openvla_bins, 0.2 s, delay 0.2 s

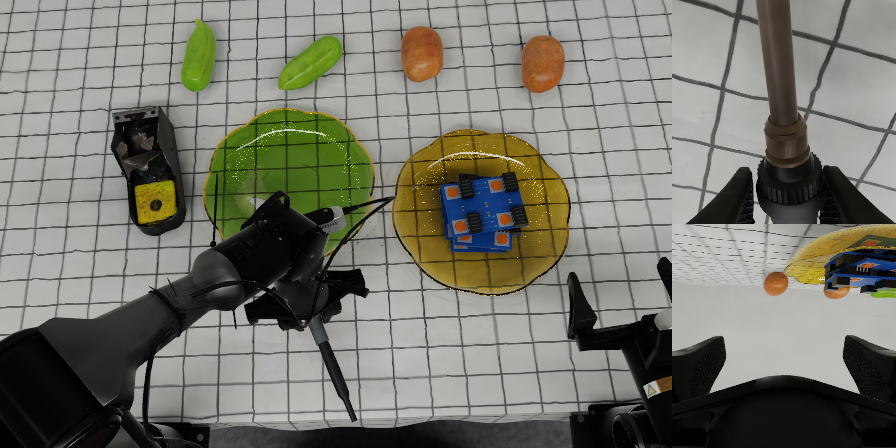R 336 62 736, -11 -81 57, -98 17 5, 100. L -31 119 805, 8 48 87, 95 -30 8, 26. Camera 861, -5 -34 -94

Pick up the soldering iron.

128 128 128 128 128 128 255 133 129 127 129 137 156 0
